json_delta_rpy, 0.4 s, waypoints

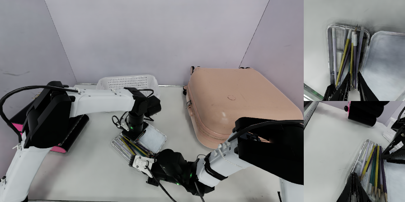R 171 52 26, 37 80 -47, 92 -24 31, 0. L 276 80 46, 1 9 -100, 85 -53 -4, 14. Camera -88 6 601, 75 0 -66, 2 -100 2

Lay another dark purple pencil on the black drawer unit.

{"left": {"position": {"x": 2.4, "y": -1.8, "z": -1.0}, "rotation": {"roll": -0.5, "pitch": -0.5, "yaw": -0.1}, "grip": 0.14}}
